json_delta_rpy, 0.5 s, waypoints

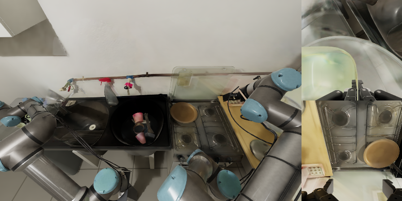R 369 -372 441, 49 -3 -87, 2 100 -2, 87. L 393 1090 111, 17 15 -97, -48 -85 -22, 4. Camera -106 58 970, 66 4 -75, 3 -100 -2

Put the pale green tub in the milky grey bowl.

{"left": {"position": {"x": -8.8, "y": -0.9, "z": -15.7}, "rotation": {"roll": 0.3, "pitch": 0.4, "yaw": 0.0}, "grip": 0.00}}
